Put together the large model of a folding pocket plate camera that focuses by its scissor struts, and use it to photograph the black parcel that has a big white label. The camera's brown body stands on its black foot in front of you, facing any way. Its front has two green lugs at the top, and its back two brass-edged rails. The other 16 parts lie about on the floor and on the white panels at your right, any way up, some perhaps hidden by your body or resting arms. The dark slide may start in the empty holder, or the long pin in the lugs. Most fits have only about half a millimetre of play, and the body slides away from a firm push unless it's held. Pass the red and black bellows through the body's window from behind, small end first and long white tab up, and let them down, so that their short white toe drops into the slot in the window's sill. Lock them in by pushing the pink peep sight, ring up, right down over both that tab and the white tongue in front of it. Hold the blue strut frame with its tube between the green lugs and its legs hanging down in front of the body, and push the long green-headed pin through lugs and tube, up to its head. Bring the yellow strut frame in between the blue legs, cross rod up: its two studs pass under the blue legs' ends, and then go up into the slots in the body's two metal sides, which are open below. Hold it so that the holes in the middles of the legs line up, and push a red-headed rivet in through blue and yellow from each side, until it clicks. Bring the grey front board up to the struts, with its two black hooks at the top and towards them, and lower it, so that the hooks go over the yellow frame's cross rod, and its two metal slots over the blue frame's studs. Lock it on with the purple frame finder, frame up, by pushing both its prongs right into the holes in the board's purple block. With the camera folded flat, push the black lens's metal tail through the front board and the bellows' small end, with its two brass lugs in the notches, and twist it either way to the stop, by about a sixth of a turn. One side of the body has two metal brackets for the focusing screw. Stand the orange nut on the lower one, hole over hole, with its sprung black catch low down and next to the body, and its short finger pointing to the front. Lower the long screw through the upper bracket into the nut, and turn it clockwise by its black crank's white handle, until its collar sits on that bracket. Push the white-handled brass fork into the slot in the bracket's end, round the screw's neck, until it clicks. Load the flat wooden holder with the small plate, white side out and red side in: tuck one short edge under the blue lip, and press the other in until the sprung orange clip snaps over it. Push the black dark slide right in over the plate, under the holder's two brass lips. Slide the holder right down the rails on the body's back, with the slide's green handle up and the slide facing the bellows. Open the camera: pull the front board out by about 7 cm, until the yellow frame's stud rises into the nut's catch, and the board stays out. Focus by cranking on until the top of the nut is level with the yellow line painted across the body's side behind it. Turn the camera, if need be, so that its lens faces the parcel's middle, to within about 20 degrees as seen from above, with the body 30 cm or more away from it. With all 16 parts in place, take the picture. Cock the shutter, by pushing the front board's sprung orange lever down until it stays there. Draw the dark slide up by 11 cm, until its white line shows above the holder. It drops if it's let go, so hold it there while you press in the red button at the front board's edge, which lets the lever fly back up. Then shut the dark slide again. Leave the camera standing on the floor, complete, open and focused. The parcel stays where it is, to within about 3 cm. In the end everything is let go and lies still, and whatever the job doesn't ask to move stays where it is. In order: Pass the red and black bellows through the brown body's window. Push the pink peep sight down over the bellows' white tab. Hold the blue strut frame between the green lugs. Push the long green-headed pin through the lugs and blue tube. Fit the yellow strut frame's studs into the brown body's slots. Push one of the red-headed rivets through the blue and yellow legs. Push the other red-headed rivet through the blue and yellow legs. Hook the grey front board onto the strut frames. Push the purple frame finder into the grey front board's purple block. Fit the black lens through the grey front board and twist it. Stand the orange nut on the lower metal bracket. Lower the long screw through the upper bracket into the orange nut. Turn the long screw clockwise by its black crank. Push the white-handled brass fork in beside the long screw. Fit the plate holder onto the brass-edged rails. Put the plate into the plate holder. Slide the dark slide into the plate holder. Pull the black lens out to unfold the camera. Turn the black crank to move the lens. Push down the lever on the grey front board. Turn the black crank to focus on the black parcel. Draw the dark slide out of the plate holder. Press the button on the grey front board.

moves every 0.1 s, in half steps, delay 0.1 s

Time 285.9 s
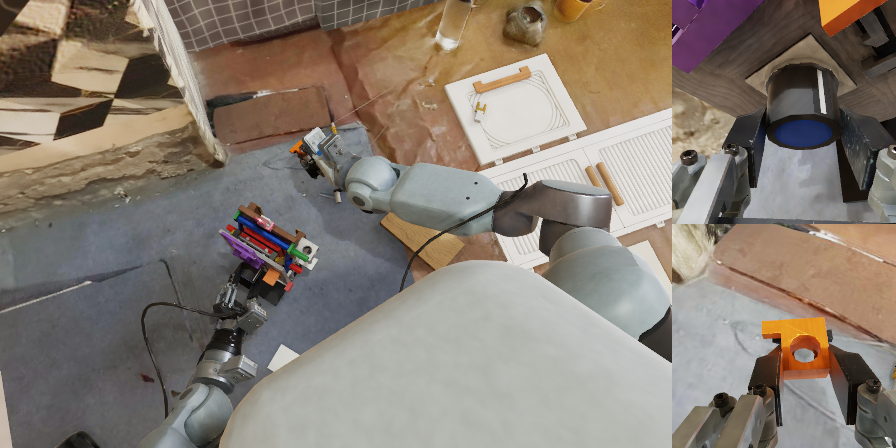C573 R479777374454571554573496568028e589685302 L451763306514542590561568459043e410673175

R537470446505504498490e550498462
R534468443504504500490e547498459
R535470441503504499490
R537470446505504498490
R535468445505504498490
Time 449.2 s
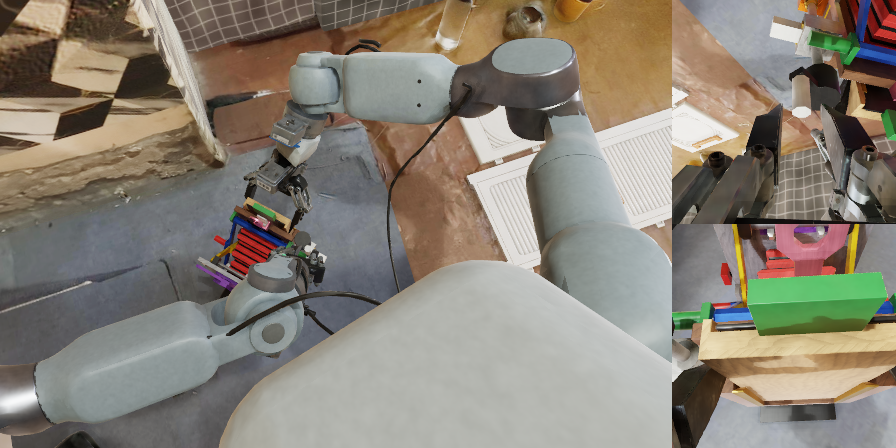C573 R465744323466574442414499550095e565650339 L485724308511585551404496526025e392643237

L501510503
L502508501
L502504501500500500475
L503504499500500500475e501496507
L501502498500500500485
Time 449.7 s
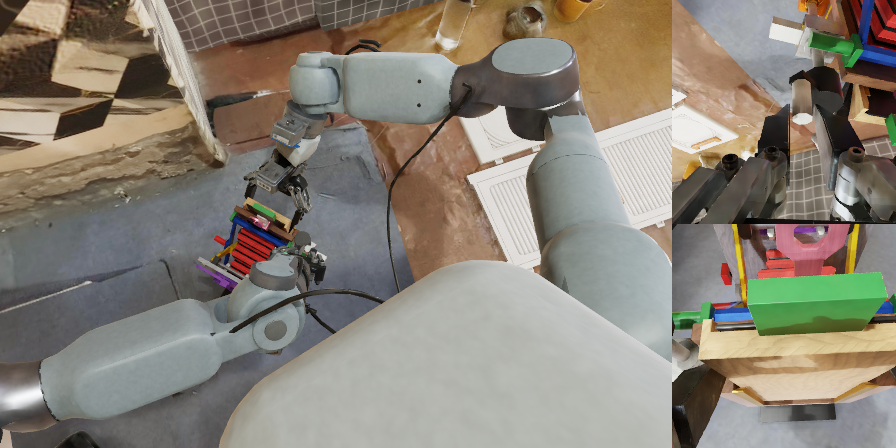C573 R465744323466574442414499550095e565650339 L485726309511585552403496526012e393644238

L499502497500500500489
L499502497500500500489
L499502497499500502489
L499502497
hold
hold
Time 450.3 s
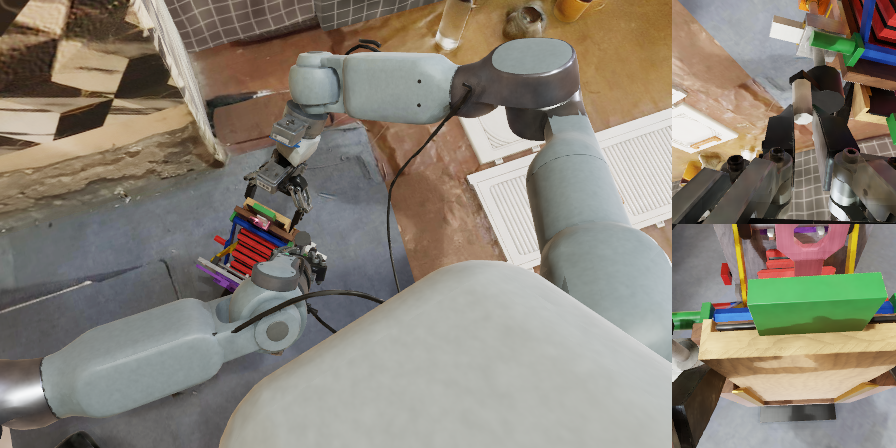C573 R465744323466574442414499550095e565650339 L486726309510585552404496526012e393643238

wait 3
L493502495
L490502494
L485502494
L484502496
L482502497
